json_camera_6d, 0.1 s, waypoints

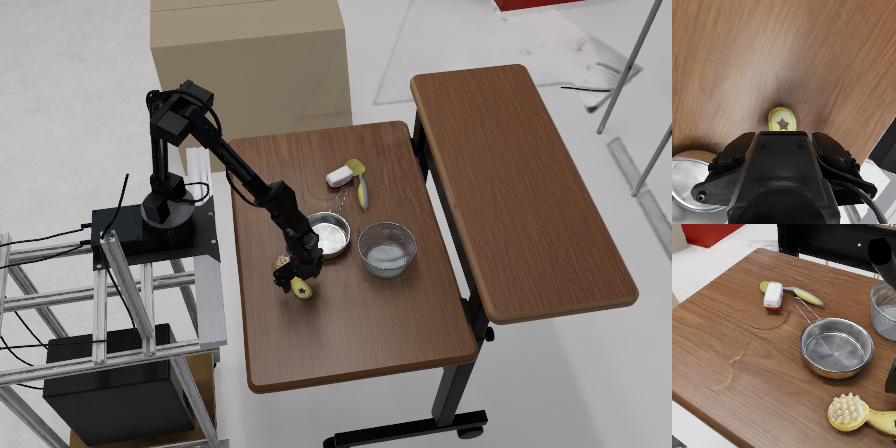R -68 101 1234, -1 61 79, -83 43 -34, 51. Camera 1091, 0 -60 -80
{"arm": {"position": [-0.068, 0.101, 1.234], "rotation": [0.552, 0.666, -0.502, -0.834, 0.433, -0.343], "gripper": 0.051}}

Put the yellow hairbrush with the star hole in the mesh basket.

{"arm": {"position": [-0.069, 0.101, 1.234], "rotation": [0.547, 0.668, -0.504, -0.837, 0.436, -0.330], "gripper": 0.051}}
